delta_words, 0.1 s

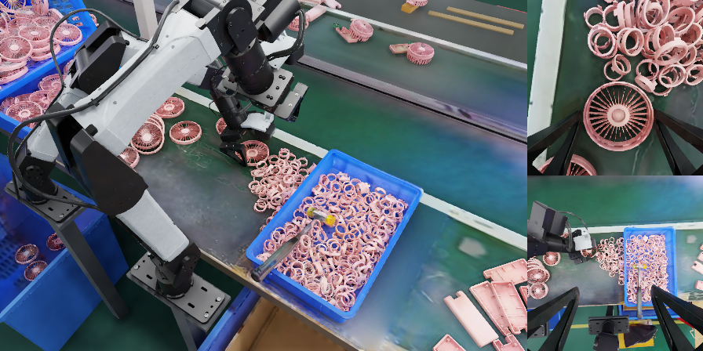R 12 456 572, 26 89 38, 82 1 -57, 98. L -30 754 757, 38 91 -17, -40 -1 -92, 98. Camera 775, 0 75 66, 100 0 0

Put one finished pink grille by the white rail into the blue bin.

L left 1 down 3 away 1 ccw 1
